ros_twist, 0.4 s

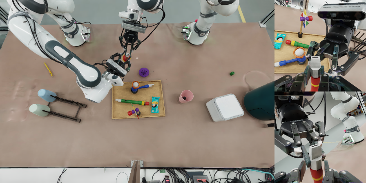R 343 -49 258, -87 49 -9, 47 77 -43, 38. L 348 -43 281, 67 -21 -71, -3 -96 26, 21. Camera 829 28 933, -34 -2 -94, 0 100 -2

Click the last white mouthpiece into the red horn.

right_twist: {linear: {x: 0.062, y: -0.036, z: 0.008}, angular: {x: 0.00, y: 0.00, z: 0.00}}
right_gripper: {position: 0.038}
left_twist: {linear: {x: -0.001, y: 0.001, z: 0.000}, angular: {x: 0.00, y: 0.00, z: 0.00}}
left_gripper: {position: 0.000}
